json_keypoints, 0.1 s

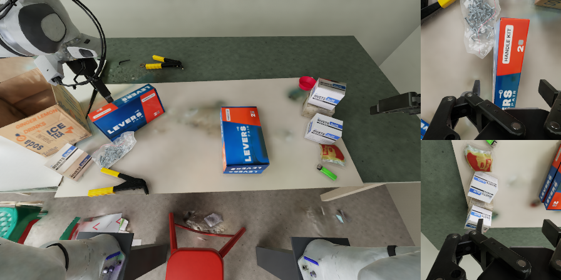R 346 -434 374, 45 -1 -89, -1 100 -1, 88. L 527 409 228, -6 -3 -100, 71 70 -6, 88. Camera 71 0 702, 50 1 -87, 2 -100 -1
{"right": {"points": [292.0, -432.9, 481.2, 346.5, -487.7, 374.7, 345.4, -379.6, 373.4]}, "left": {"points": [534.1, 412.5, 348.1, 564.9, 447.0, 224.9, 488.2, 371.2, 231.9]}}

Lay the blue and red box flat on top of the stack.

{"right": {"points": [292.0, -432.8, 481.3, 346.5, -487.7, 374.8, 345.4, -379.7, 373.4]}, "left": {"points": [536.5, 415.8, 346.0, 572.8, 448.2, 223.7, 491.8, 376.6, 228.6]}}
